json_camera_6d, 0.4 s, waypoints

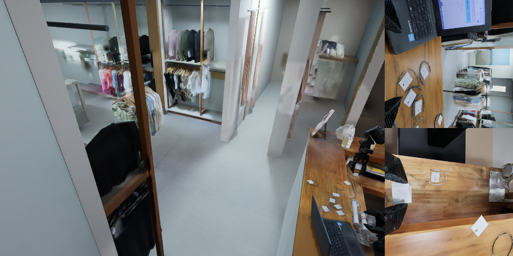R 1268 354 1694, -26 96 7, -88 -26 39, 34. L 972 520 1272, -79 -5 61, 56 -43 70, 95. Camera 1361, 0 -86 -51
{"right": {"position": [1.268, 0.354, 1.694], "rotation": [-0.395, -0.040, -0.918, -0.882, -0.264, 0.390], "gripper": 0.034}, "left": {"position": [0.972, 0.520, 1.272], "rotation": [-0.227, -0.902, -0.367, 0.565, -0.429, 0.705], "gripper": 0.095}}

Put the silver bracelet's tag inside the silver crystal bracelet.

{"right": {"position": [1.289, 0.459, 1.747], "rotation": [-0.407, -0.040, -0.913, -0.883, -0.241, 0.404], "gripper": 0.027}, "left": {"position": [0.972, 0.520, 1.272], "rotation": [-0.227, -0.902, -0.367, 0.565, -0.429, 0.705], "gripper": 0.095}}
